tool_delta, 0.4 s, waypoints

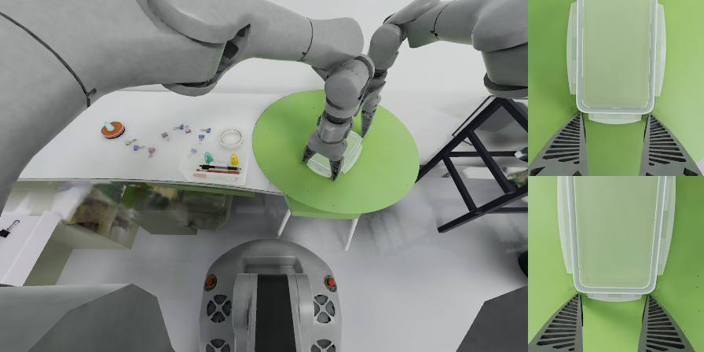R 326 582 592, 6 99 8, -80 0 60, 104. L 184 581 403, 5 100 6, 80 0 -60, 104. Base. Head 0 57. Camera 607, 0 84 54, 100 0 0

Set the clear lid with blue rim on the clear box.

R504500501500500500467 L500498502500500500466 B500500500
